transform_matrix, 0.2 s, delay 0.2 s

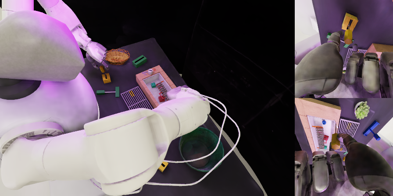R 479 -160 225, 11 -2 -99, -48 -88 -4, 19, tips -46 -82 197, -43 -108 195, -26 -77 97, -6 -79 92, 12 -86 83. L 285 313 126, 9 7 -99, 80 -60 3, 44, tips -51 70 197, -48 125 197, -27 81 94, -5 83 90, 13 89 80. Camera 208 -429 891, 24 47 -85, 89 -46 0
right matrix: 0.870 -0.480 0.114 0.479 -0.481 -0.876 -0.019 -0.160 0.109 -0.038 -0.993 0.225; gripper: 0.019; thumb: -0.046 -0.082 0.197; index: -0.043 -0.108 0.195; middle: -0.026 -0.077 0.097; ring: -0.006 -0.079 0.092; little: 0.012 -0.086 0.083
left matrix: 0.591 0.801 0.092 0.285 0.798 -0.598 0.072 0.313 0.113 0.031 -0.993 0.126; gripper: 0.044; thumb: -0.051 0.070 0.197; index: -0.048 0.125 0.197; middle: -0.027 0.081 0.094; ring: -0.005 0.083 0.090; little: 0.013 0.089 0.080

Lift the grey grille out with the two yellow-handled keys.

right matrix: 0.870 -0.481 0.113 0.479 -0.482 -0.876 -0.019 -0.160 0.108 -0.038 -0.993 0.225; gripper: 0.000
left matrix: 0.298 0.953 -0.049 0.301 0.938 -0.283 0.199 0.359 0.176 -0.105 -0.979 0.168; gripper: 0.047; thumb: -0.050 0.070 0.197
